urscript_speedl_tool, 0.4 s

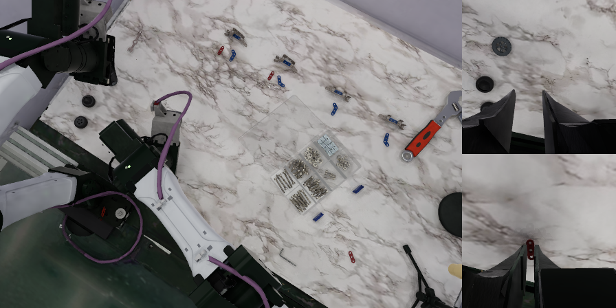R -158 744 106, 6 94 34, 99 -1 -16, 8. L -288 647 308, 11 89 45, 97 0 -22, 29. Camera 770, -1 98 19, 100 1 0

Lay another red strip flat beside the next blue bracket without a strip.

speedl(in_tool([-0.001, 0.001, -0.001, 0.00, 0.00, 0.00]), a=5) # right
rq_move(255) # right
speedl(in_tool([0.000, 0.000, 0.000, 0.00, 0.00, 0.00]), a=5) # left
rq_move(168) # left
